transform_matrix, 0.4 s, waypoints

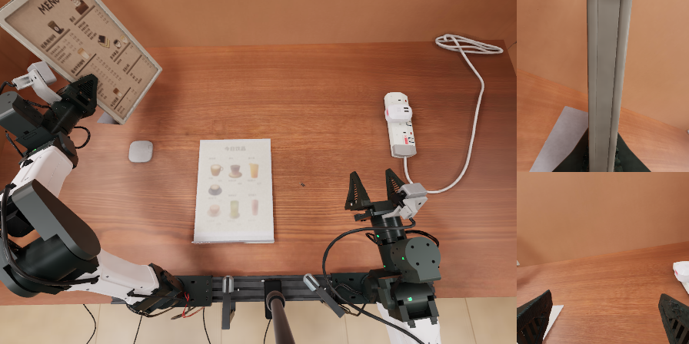R 239 -217 192, 99 14 -2, 14 -96 -23, 86. L 479 418 214, 94 -29 -20, -14 -82 55, 9. Camera 68 25 777, 30 1 -95, -2 -100 -1
right matrix: 0.053 0.135 0.989 0.239 -0.230 -0.963 0.144 -0.217 0.972 -0.235 -0.020 0.192; gripper: 0.086
left matrix: 0.325 -0.142 0.935 0.479 0.489 -0.821 -0.294 0.418 0.809 0.553 -0.197 0.214; gripper: 0.009

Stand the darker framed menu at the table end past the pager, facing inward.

right matrix: 0.052 0.135 0.989 0.239 -0.230 -0.963 0.144 -0.217 0.972 -0.235 -0.019 0.192
left matrix: -0.014 -0.020 1.000 0.525 0.354 -0.935 -0.014 0.572 0.935 0.354 0.020 0.165; gripper: 0.000
